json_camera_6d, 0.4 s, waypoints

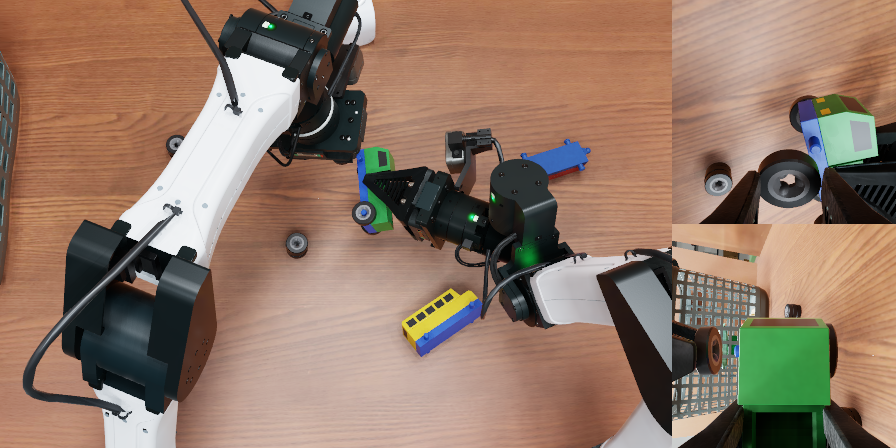R 48 -42 872, -86 -34 38, 29 29 91, 31. L 3 -84 837, 27 26 93, 95 8 -30, 27. Camera 916, 2 -33 -94
{"right": {"position": [0.048, -0.042, 0.872], "rotation": [0.422, -0.893, 0.155, 0.289, 0.295, 0.911], "gripper": 0.031}, "left": {"position": [0.003, -0.084, 0.837], "rotation": [0.151, -0.963, 0.222, 0.950, 0.079, -0.301], "gripper": 0.027}}

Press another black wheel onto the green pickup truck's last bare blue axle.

{"right": {"position": [0.048, -0.042, 0.872], "rotation": [0.422, -0.894, 0.154, 0.288, 0.293, 0.912], "gripper": 0.000}, "left": {"position": [0.021, -0.088, 0.838], "rotation": [0.138, -0.969, 0.205, 0.939, 0.062, -0.338], "gripper": 0.024}}
